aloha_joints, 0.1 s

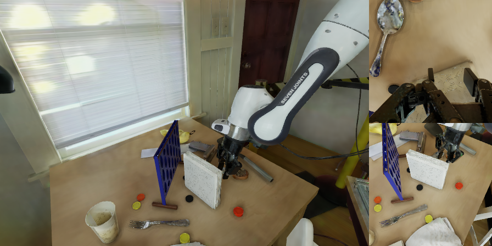R joints -32 21 28 -135 0 165 -49, 560 -2 94, 20 16 -97, -67 74 -1, 45. Camera 429 522 601, 42 -78 -47, -89 -45 -7
[-0.550, 0.369, 0.480, -2.361, 0.008, 2.878, -0.849, 0.51]

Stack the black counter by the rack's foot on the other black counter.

[-0.755, 0.518, 0.639, -2.213, 0.056, 2.807, -1.163, 0.51]
